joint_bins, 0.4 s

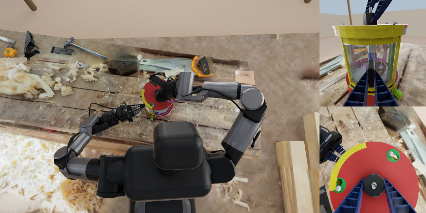R joints -114 -60 93 -113 87 -46 117, 397 14 217, 27 42 -87, 84 -55 0, 37. L joints -15 61 -42 -91 -5 -49 42, 357 113 116, 37 -93 -1, -93 -37 0, 10. Camera -14 33 1271, 30 -2 -95, -5 -100 1

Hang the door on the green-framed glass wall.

128 128 128 128 128 128 128 0 128 127 128 129 128 127 128 101
